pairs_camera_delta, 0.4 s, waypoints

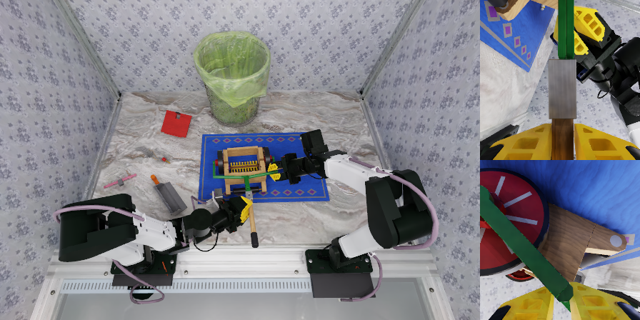R 115 44 860, -72 20 66, 18 98 -10, 10. L 26 140 759, 84 -36 41, -4 -78 -62, 14. Camera 853, -1 -50 -87

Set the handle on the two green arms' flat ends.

R: position x=-1 y=+2 z=-1 rotation rx=-0.2 ry=-0.5 rz=-0.1 grip=-10 | L: position x=+0 y=+2 z=-5 grip=-14
